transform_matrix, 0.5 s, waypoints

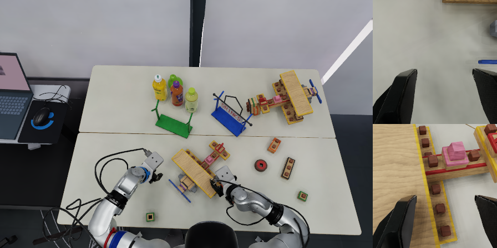R 284 -54 102, 65 41 -65, 56 -83 4, 55. L 308 185 91, 38 -34 -86, -68 -73 -1, 49. Camera 41 49 1048, 44 2 -90, 2 -100 -2
right matrix: 0.520 0.559 0.645 0.284 0.384 -0.828 0.408 -0.054 0.763 0.036 -0.646 0.102; gripper: 0.055
left matrix: 0.624 -0.681 0.384 0.308 -0.589 -0.732 -0.342 0.185 0.514 -0.012 -0.858 0.091; gripper: 0.049

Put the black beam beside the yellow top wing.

right matrix: 0.561 -0.030 0.827 0.277 0.005 -0.999 -0.039 -0.242 0.828 0.026 -0.560 0.087; gripper: 0.054
left matrix: 0.624 -0.680 0.386 0.308 -0.587 -0.733 -0.343 0.185 0.516 -0.013 -0.857 0.091; gripper: 0.050
